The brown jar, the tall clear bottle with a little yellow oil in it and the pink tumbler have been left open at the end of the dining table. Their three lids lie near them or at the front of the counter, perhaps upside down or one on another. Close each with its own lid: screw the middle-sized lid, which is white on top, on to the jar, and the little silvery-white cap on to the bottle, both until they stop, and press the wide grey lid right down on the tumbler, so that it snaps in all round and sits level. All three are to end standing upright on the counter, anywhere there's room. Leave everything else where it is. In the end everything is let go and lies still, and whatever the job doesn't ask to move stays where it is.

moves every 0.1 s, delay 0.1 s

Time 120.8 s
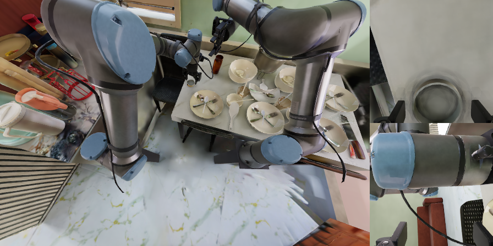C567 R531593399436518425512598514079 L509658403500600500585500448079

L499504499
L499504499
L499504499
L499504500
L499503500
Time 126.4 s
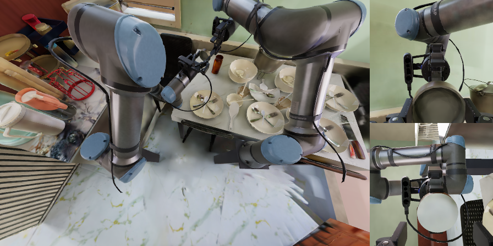C567 R531593399436518425512598514079 L526594392564483575576500435062

hold
hold
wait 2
R497500497499500501500
R495500494
R492501492
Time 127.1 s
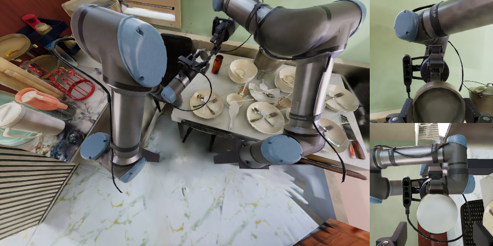C567 R530593398436517425511599513079 L526594393564483575576500435062

R493501492
R493501493
R494500494
R495500494
R495500495
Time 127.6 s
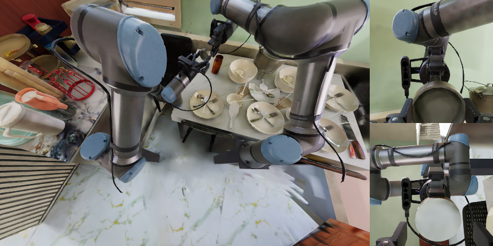C567 R527594395436517425511599513079 L526594393564483575576500435062

R497500496
R497500497
R497500496
R496501496
R497500497
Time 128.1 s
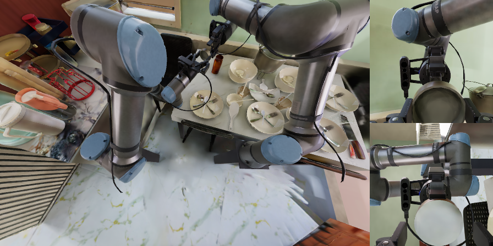C567 R526594393436517425511599513079 L526594393564483575576500435062

R497500497
R498500497
R497500497
R498500498
R498500498
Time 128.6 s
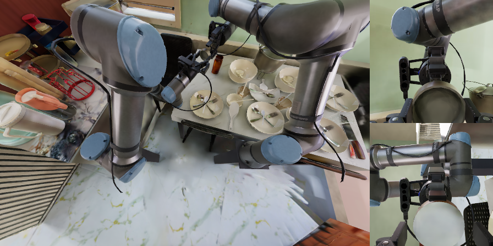C567 R525594392436517425511599513079 L526594393564483575576500435062

R498500498
R498500497
R498500497
R498500498
R498500498
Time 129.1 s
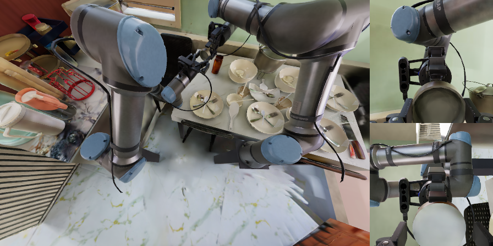C567 R524595391436517425511599513079 L526594393564483575576500435062

R498500498
R498500498
R498500498
R499500498500500500469
R499499499500500500469
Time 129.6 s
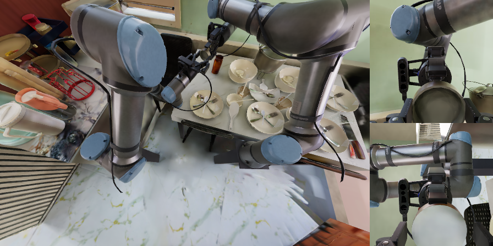C567 R524595391436517425511599513077 L526594393564483575576500435062

R500499500500500500471
R500499500500500500486
R500500500500500500486
R500500500500500500486
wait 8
L500500500500500500517
L500500500500500500517
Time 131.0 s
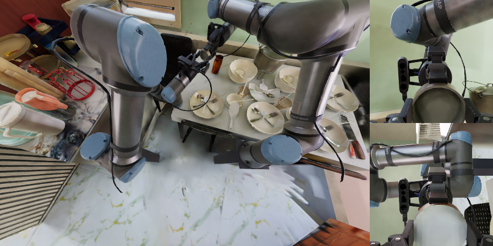C567 R523595391436517425511599513062 L525594393564483575576500435062

L500500500500500500517
L500500500500500500509
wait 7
L500500499
hold
R501499501 L496501495
R502499503 L492502491
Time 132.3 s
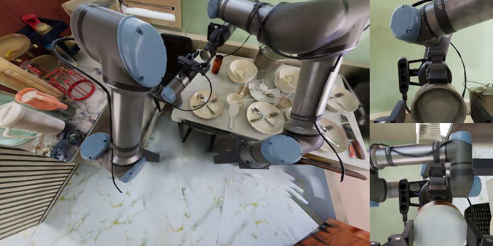C567 R523595391436517425511599513062 L525594392564483575576500435079

R505499506502500498490 L490505489499502501500
R509501509505500496490 L491506491499505503500
R509502509508500493490 L496509498499508504500
R508502507509500492490 L501511505499509504500
R507503505509501492490 L504513510498509504500
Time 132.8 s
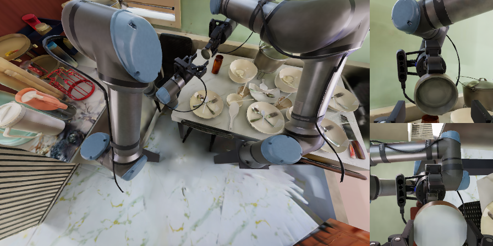C567 R526595394438528427518596521062 L523597390571486569570502429079

R507503505508501493490 L503512510498508504500
R507502505507500494490 L503512510498507504500
R506503505506500495490 L504512511499507503500
R507503504505500495490 L505513512498507503500
R507504504506500495490 L505513512499507503500
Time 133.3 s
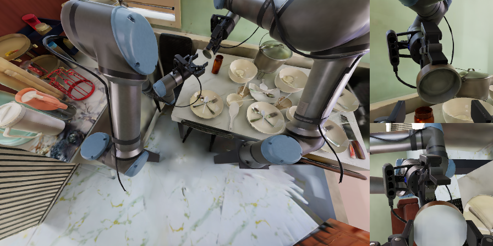C567 R529596396440541431527591531062 L524602394579491560561504421079

R507504505506500495490 L505513511498506504500
R506503504506500495490 L504512511499506503500
R507503505505500495490 L504512511498506503500
R509504506506500495490 L504513511499507503500
R509506507506500495490 L505513511498507504500
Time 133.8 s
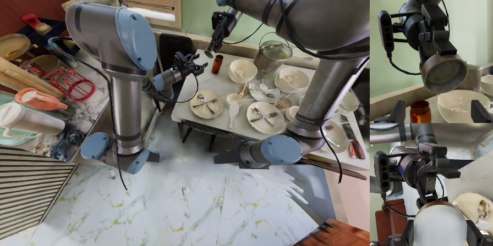C567 R532598398444552435534585539062 L527606399585497552552505415079

R510505506506501495490 L505513511499507504500
R509505506506500494490 L505512512498507503500
R508504505505500495490 L504511510499506502500
R509505507506500495490 L504511510498506503500
R510506508506500495490 L504512509499506504500
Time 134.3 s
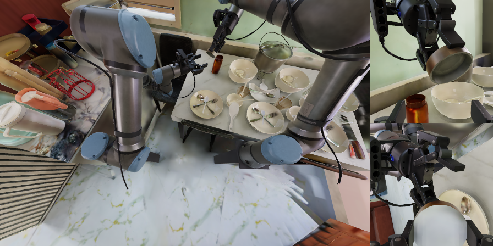C567 R535601401449562440541579547062 L529611404590501543543506410079

R513507509507500494490 L504512511498508504500
R513507509507500494490 L505512511498508504500
R513506509507501494490 L505512511498508503500
R512506509506501495490 L505512510499507503500
R513507509506500495490 L504512510499507503500
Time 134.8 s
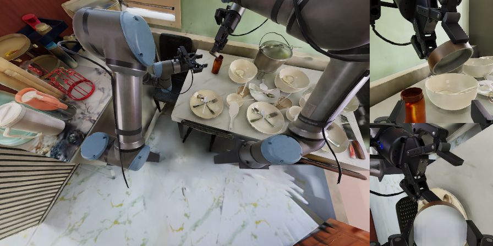C567 R541604406455572448548569554062 L531616408595507531531506405079

R513507509506500495490 L505511509499507504500
R513507510506500494490 L505511510498507503500
R513507510506501494490 L505511510498507503500
R511506508505500495490 L504510509499505503500
R511505507505500496490 L504510508499505503500
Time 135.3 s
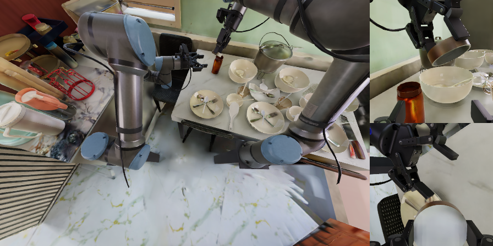C567 R546607410461581455553559560062 L534620413597513521520505402079

R510505507505500496490 L505511509499505502500
R511506508505500496490 L506513511498506502500
R511506508505500495490 L506513511499505503500
R511506508505500496490 L506512511499505503500
R512506508506501495490 L506512511499505503500
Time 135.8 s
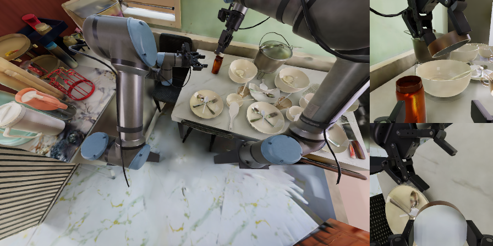C567 R551609413467586462557551565062 L536624417598517513512505401079

R510505507505500496490 L506511509499505502500
R509505506504500496490 L506511509499505502500
R508505506504500497490 L506511509499504502500
R508505506504500496490 L507512510499504502500
R508504506505500496490 L507513510499504502500
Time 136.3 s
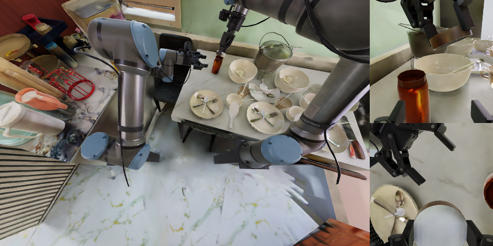C567 R555612417472591468560542568062 L539628422598521506505504400079

R508505506504500496490 L507513510499504502500
R508505506505500496490 L507512510499504502500
R509505506504500496490 L507512510499504502500
R507504505504500497490 L506511509499504501500
R507504505504500497490 L506511509499504501500
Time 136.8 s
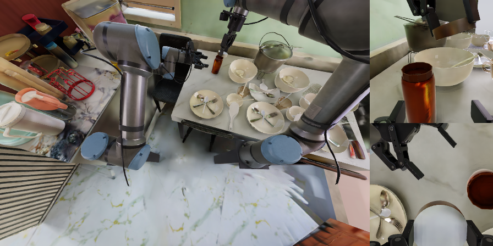C567 R558614419478594474562534571062 L541633427597523499499503400079

R507504505505501496490 L506511509499504501500
R508504505505500495490 L507512510499504502500
R507503505505500496490 L506511509499503502500
R506503504504500496490 L506510508499503502500
R505503504504500497490 L505510507
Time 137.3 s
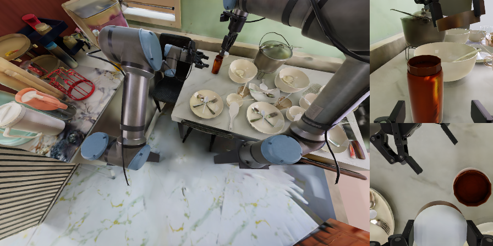C567 R562615422484597482564525573062 L544637431597525494493502400079

R505503503503500497490 L505509506499502501500
R505503503503500498490 L504509505499502501500
R504502503502500498490 L504507505
R502501502 L503506503
R503502502502500498490 L503505502500502500500
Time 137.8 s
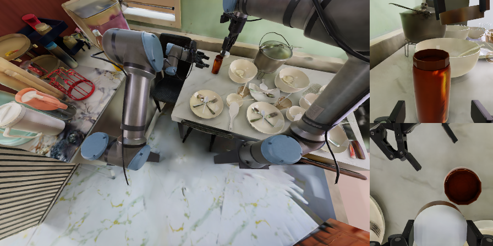C567 R563616423487598485565519574062 L546640434596527491491501400079

R504503503504500497490 L502505501
R505503504504500496490 L502505502
R504502503504500497490 L502505502499501501500
R504502503503500497490 L502505502
R504502502503500498490 L502505501
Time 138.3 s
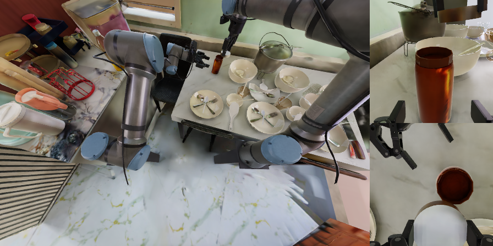C567 R565618425492599491566512574062 L546641435596527489488501401079

R503502502502500498490 L502504501
R503502502502500498490 L502504501
R503501502502500498490 L502504501
R503501502502500498490 L502504501499501501500
R502501501 L502504501
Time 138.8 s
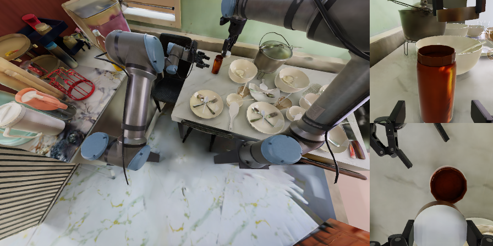C567 R566618426495600494566508575062 L547642436596527489488501401079

R502502501502500498490 L501503501
R502501501 L501502500
R502501501 L501503500
R502501501502500499490 L501503500
R502501502 L501502500
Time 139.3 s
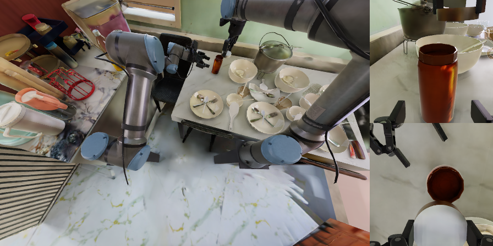C567 R567619426497600496566505575062 L547642437595528488488500401079

R503502501502501498490 L500502499
R502501502502501498490 L500502499
R502502502502500498490 L500502499
R502501501 L500502499
L500502499
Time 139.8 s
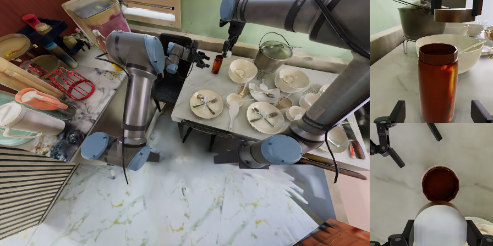C567 R568619427499600499566501575062 L547642436595528488488500401079

hold
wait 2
L504502499
L507503499
L512503498
L514503498
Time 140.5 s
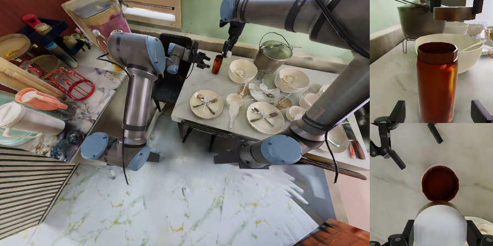C567 R568619427499600499566501575062 L549643436595528488488500401079

L516504498
L511503499
L510503499
L509502499
L511503499
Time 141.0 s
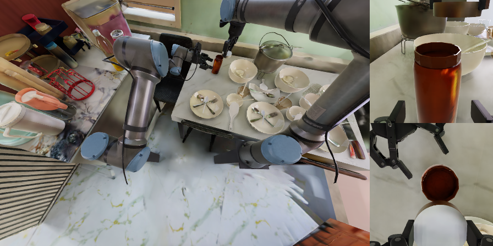C567 R568619427499600499566501575062 L555645435595528488488500401079

L510503499
L510503499
L507502500
L506501500
L506501500
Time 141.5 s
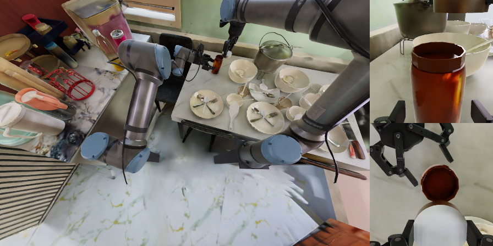C567 R568619427499600499566501575062 L558646435595528488488500401079

L507501499
L506501499
L505501500
L505501500
L505501500
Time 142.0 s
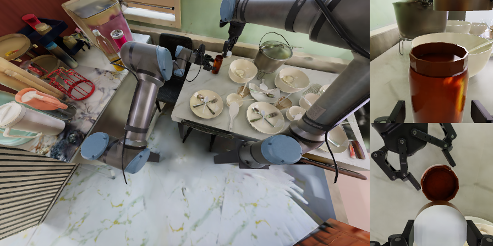C567 R568619427499600499566501575062 L561647434595528488488500401079

L504501500
L504501500
L503501500
L503501500
L503500500
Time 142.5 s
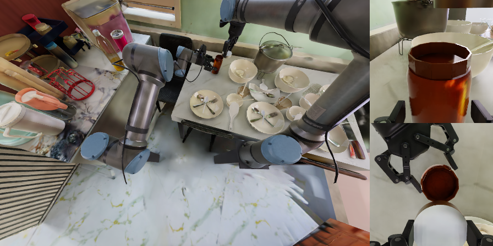C567 R568619427499600499566501575062 L563647434595528488488500401079

L502500500
L502500500
L502501500
L503501500
L503500500
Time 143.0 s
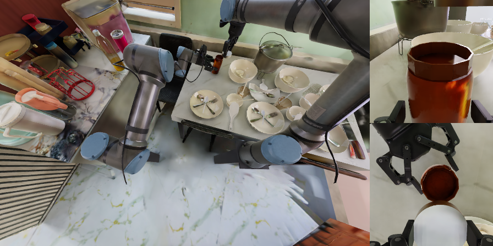C567 R568619427499600499566501575062 L564648434595528488488500401079

L503500500
L503500500
L503501500
hold
L501500500500500500468
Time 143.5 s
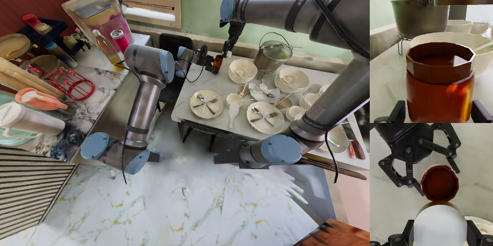C567 R568619427499600499566501575062 L565648434595528488488500401079

L500499500500500500468
L500499500500500500469
L500500501500500500484
L500500501500500500484
L500500501500500500484
L500500500
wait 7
R497501503
R494503506
R491505509
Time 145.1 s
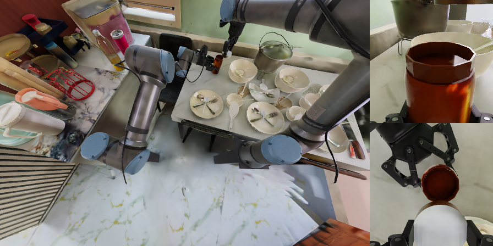C567 R568619428499600500566501575062 L565648434595528488488500401063

R491507508500500499490
R491506507
R492506507
R493505506
R494505506
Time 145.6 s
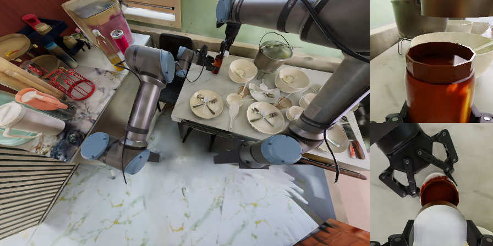C567 R564622431500600500566500575062 L565648434595528488488500401063

R494504505
R494504505
R495504504
R496504503
R496504503
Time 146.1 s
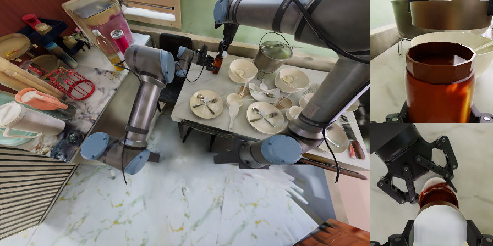C567 R563623433500600500566500575062 L565648434595528488488500401063

R496504503
R496504503
R496503503
R497503502
R497503502
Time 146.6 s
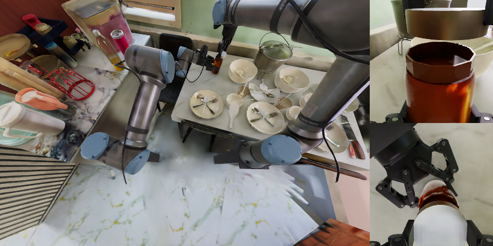C567 R562624434500600500566500575062 L565648434595528488488500401063

R497503502
R497504502
R497503502
R497503502
R497502502
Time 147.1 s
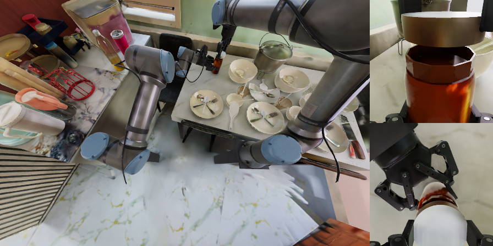C567 R561625434500600500566500575062 L565648434595528488488500401063

R498502501
R498503501
R498504501
R498505501
R498503500
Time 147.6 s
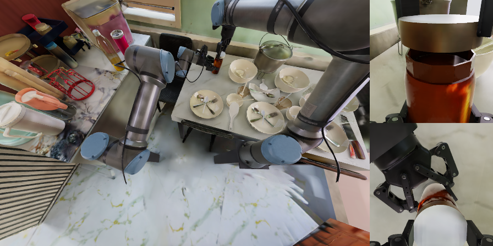C567 R561626435500600500566500575062 L565648434595528488488500401063

R498503500
R499503500
R499502500
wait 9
R500501500501500499490
R499503500
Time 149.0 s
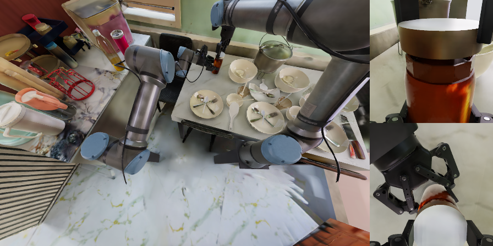C567 R560627435500600500566500575062 L565648434595528488488500401062

R500504499
R500502500
R500503500
R500503500
R500504500
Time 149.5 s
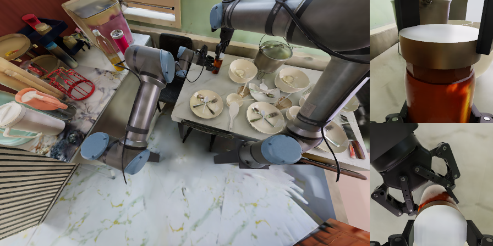C567 R560628435501600501566499575062 L565648434595528488488500401062

R500503499
R500503499
R500503499
R500503500500508501490
R500503500500515501490
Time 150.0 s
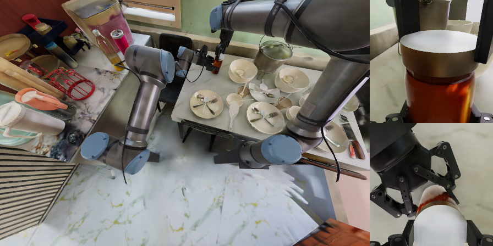C567 R560630435501600501568499574062 L565648434595528488487500401062

R499502499500521500490
R500502499500521500490
R500502499500521500490
R499502500499521500490
R499502499499521500490
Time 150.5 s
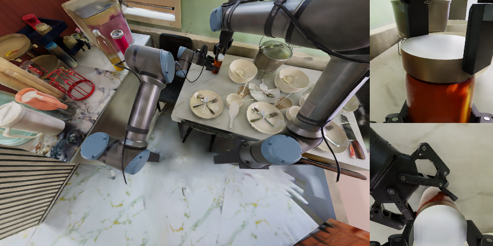C567 R560631435501600501588499547062 L565648434595528488487500401062

R499502499499521500490
R499501499500520501490
R500501500500520501490
R500501500500521500490
R500501499500521500490
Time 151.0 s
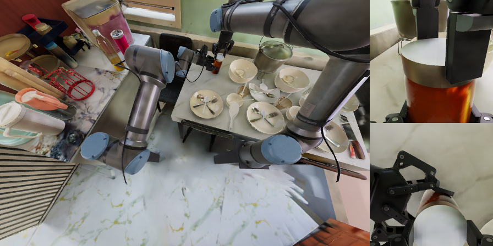C567 R560631435500600500598500521062 L565648434595528488487500401062

R500501499500526500490
R499502499500532500490
R500500500500500500490
R500500500500500500490
hold
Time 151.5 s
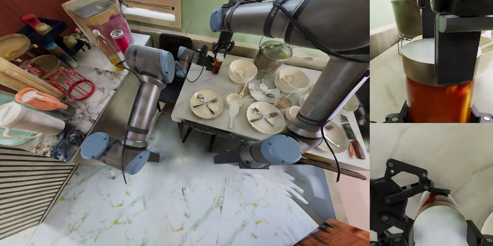C567 R560631435501600500600499503062 L565648434595528488487500401063

hold
hold
hold
R500500500500514500490
R500500500500528500490
R500501500500538500490
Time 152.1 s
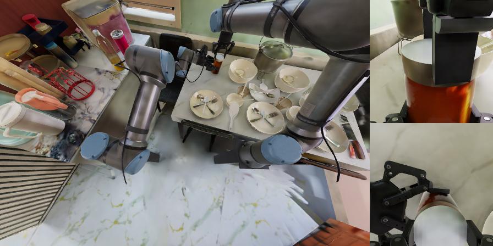C567 R560631435501600500599499489062 L565648434595528488487500401063

R500502500500538500490
R500502500500538500490
R499501500500539500490
R499501500500539500490
R499502500500550500490
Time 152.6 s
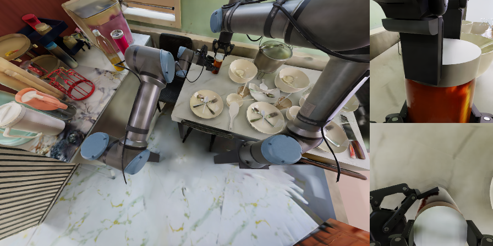C567 R560632435501600500575499434062 L565648434595528488488500401063

R499502500500539500490
R500501500500539500490
R499502500500540500490
R499502500501536501490
R500502500500512500490
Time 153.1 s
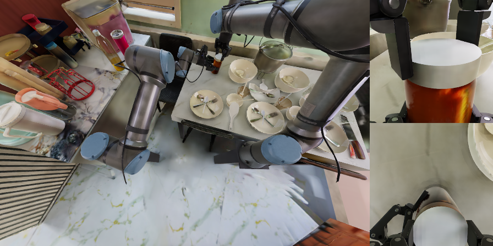C567 R560632435500600499538499408062 L565648434595528488488500401062

R501502499
R500500500500500500490
hold
R500499500
R500498499
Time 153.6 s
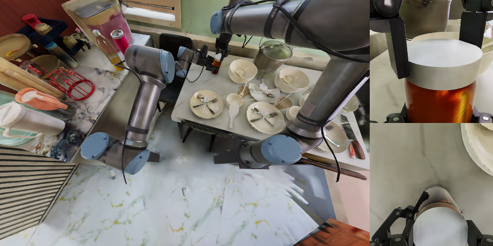C567 R560632435500600500538500408062 L565648434595528488488500401061

hold
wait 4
R500499500499500500517
R500499500499500500517 L500501500
R500498501500500500517 L500502500
R501498501501500500508
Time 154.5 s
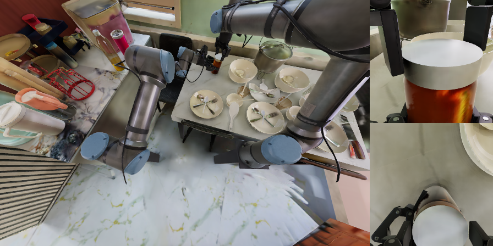C567 R560632435500600499538499408079 L565648434595528488487500401061

R501492501
R501487500
R501487500
R503488498 L500500500
R505488495
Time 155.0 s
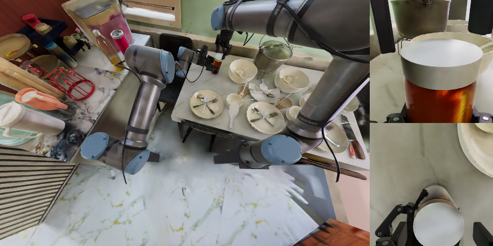C567 R560628434500600499538499408079 L565648434595528488487500401061

R507486493 L500499500
R508487492 L500498500
R508487492 L500497500
R508488491 L498496500500498500490
R509489490 L496494500501497500490
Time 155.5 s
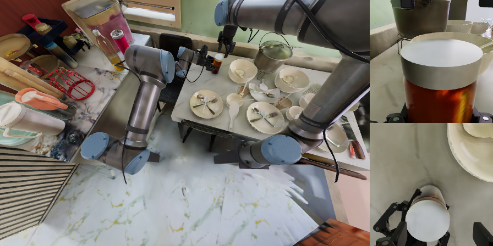C567 R563622431500600500538500408079 L565648433595528488488499401061

R510490490 L494493500501496500490
R510490490 L494492501501497500490
R509490490 L494492501500497499490
R509490490 L494492501501497499490
R509490490 L494492501501496499490
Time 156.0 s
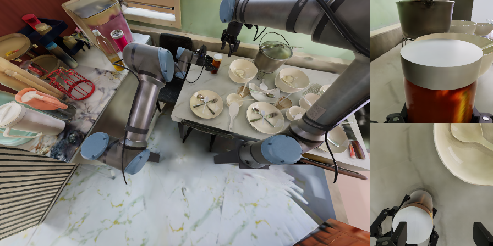C567 R566617426500600500538500408079 L562647433596528493493499400061

R508492492 L496492501501497500490
R506494494 L492492500500496500490
R505495496 L487492500501495500490
R505495496 L483492500501493500490
R505495495 L484492500501493500490
